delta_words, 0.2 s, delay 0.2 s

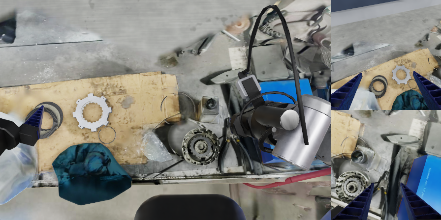R 196 818 212, -20 90 39, 91 2 41, 56. L -308 652 196, 22 56 80, 97 -1 -26, 103. Camera 944, 0 96 27, 100 0 0

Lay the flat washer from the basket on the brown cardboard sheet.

R left 78 down 38 near 53 tipnear 17 ccw 6 tipright 10 close 1
